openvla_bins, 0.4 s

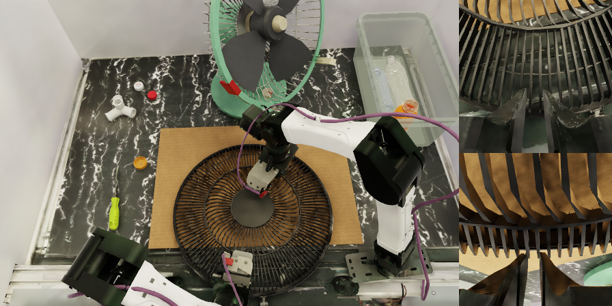R 151 10 1008, 11 41 91, -85 -43 30, 13. L 15 303 848, 20 -39 90, 97 18 -14, 16. Camera 942, -5 -50 -86

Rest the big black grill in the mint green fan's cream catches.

128 128 128 128 128 128 0 126 134 132 120 124 127 46
